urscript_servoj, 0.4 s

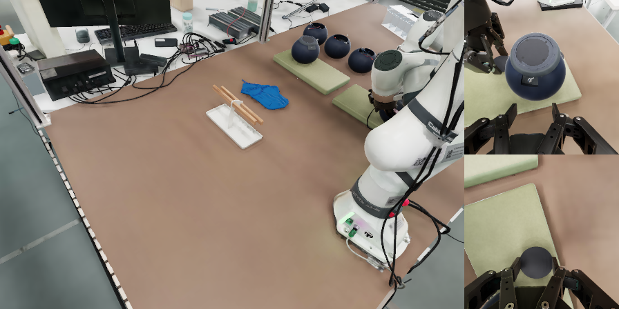R joints 31 24 30 -126 -23 146 92, 263 -36 62, 0 0 -100, -25 -97 0, 62. L joints -24 2 -41 -154 -106 161 138, 181 115 96, -10 -58 -81, -99 17 1, 67. Camera -35 1135 764, 46 -46 -76, -63 -77 9
servoj([0.5328, 0.4264, 0.5281, -2.1943, -0.4038, 2.5460, 1.5975]) # right
rq_move(75) # right
servoj([-0.4146, 0.0288, -0.7201, -2.6842, -1.8527, 2.8030, 2.4008]) # left
rq_move(63) # left

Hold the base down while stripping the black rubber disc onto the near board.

servoj([0.5570, 0.4684, 0.4969, -2.1866, -0.4471, 2.5812, 1.6168]) # right
rq_move(116) # right
servoj([-0.4159, 0.0228, -0.7249, -2.6881, -1.8552, 2.8106, 2.4009]) # left
rq_move(0) # left
